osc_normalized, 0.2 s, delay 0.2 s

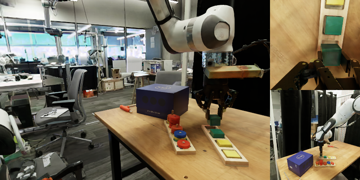R 617 -82 60, 0 -3 -100, -71 70 -2, 33. Camera 73 -311 269, 63 75 -20, 76 -65 -3

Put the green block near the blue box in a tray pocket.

[0.001, 0.001, 0.002, 0.000, 0.000, 0.000, 1.00]
